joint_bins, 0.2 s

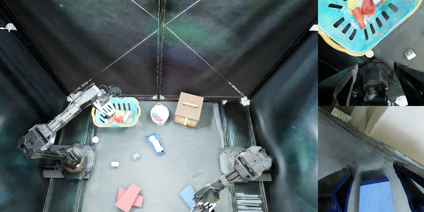R joints 35 12 32 38 49 -113, -280 -245 28, -41 -25 -88, -54 84 1, 61. L joints 47 -12 9 0 94 -3, 205 285 252, -4 2 -100, -66 -75 1, 62. Camera -222 7 1252, 43 -1 -90, 1 -100 2

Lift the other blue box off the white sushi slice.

129 130 129 127 126 128 253 128 128 128 128 128 128 254
